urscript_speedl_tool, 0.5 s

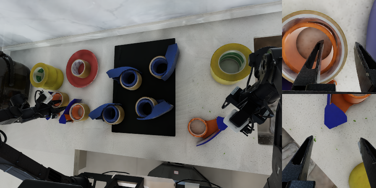R 91 600 -3, -34 87 -36, -73 0 68, 65. L -692 686 42, 29 90 32, 77 -2 -63, 42. Camera 719, -34 93 11, 94 34 0

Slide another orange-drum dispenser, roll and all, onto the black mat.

speedl(in_tool([0.000, 0.000, 0.000, 0.00, 0.00, 0.00]), a=5) # right
rq_move(88) # right
speedl(in_tool([0.000, 0.000, 0.001, 0.02, 0.00, 0.01]), a=5) # left
rq_move(255) # left
